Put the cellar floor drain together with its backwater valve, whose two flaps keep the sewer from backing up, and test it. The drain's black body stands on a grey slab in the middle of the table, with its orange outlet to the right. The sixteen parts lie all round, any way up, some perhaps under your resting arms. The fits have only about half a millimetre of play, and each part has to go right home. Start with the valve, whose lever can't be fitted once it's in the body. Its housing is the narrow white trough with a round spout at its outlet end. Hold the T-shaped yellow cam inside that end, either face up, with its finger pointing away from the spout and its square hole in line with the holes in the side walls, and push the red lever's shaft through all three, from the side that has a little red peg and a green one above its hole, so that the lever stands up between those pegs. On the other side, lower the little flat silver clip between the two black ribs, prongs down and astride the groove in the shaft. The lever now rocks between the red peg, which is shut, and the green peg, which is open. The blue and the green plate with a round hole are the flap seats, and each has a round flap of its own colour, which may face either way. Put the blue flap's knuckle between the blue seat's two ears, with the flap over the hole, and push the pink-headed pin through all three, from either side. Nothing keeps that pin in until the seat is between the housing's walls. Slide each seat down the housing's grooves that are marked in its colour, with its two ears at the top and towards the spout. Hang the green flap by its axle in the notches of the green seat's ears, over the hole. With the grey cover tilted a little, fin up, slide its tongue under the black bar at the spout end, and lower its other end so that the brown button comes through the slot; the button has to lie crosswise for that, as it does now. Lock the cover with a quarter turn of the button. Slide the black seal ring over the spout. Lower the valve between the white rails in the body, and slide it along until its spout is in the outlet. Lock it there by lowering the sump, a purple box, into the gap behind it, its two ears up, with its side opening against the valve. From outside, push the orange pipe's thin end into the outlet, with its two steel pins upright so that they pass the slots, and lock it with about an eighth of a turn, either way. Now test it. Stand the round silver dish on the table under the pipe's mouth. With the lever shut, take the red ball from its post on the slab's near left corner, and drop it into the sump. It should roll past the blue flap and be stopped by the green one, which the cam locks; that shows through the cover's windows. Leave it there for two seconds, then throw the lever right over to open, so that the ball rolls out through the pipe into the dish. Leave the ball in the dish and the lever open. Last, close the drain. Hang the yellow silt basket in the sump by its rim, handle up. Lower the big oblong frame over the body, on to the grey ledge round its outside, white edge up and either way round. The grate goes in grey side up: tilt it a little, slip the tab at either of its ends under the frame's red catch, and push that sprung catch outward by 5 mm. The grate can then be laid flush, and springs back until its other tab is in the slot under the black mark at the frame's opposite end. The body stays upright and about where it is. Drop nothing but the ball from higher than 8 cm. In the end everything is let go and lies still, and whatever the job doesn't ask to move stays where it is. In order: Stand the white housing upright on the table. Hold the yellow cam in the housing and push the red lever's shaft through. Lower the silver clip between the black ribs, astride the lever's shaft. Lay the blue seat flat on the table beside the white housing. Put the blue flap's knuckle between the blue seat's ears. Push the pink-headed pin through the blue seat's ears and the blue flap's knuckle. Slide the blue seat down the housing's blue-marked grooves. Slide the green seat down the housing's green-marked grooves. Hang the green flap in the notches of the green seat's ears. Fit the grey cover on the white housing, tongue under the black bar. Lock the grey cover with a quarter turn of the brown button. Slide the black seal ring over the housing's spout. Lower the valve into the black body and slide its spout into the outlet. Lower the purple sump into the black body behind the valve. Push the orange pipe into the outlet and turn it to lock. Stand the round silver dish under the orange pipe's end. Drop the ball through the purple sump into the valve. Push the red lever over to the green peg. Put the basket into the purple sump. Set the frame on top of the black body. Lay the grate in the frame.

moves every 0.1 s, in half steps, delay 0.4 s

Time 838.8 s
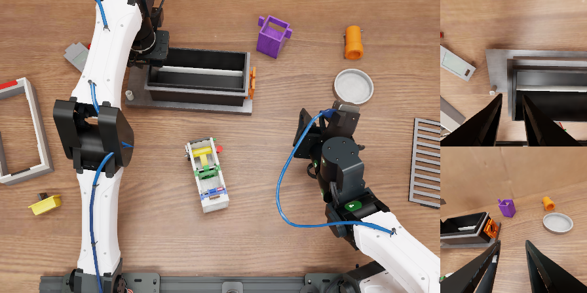C572 R550688331490538592597526500040 L464699361500600501600500494032

L506472501510500498500
L507474503512500498500
L507470505512500498500
L509466502510502498500
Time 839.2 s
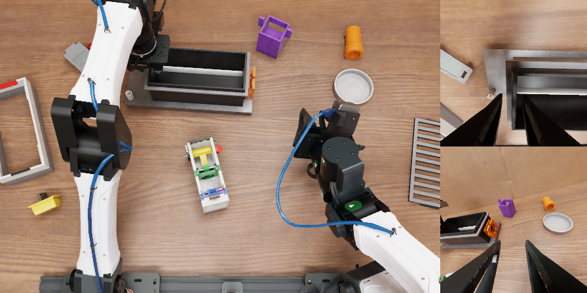C572 R550688331490538592597526500040 L464702361500600502600500494032

L509462502510502498500
L507462503510500498500
L507462503510500498500
L507462503510500498500
